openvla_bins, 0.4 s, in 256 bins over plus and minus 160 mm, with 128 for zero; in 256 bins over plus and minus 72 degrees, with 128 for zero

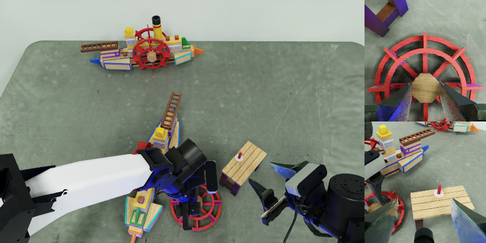R 175 115 581, -54 -33 78, 80 -49 35, 59. L 34 202 684, 37 52 77, 1 83 -56, 31. Camera 715, 0 -57 -82

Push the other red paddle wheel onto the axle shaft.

128 128 128 128 128 128 173 128 129 128 128 128 128 0
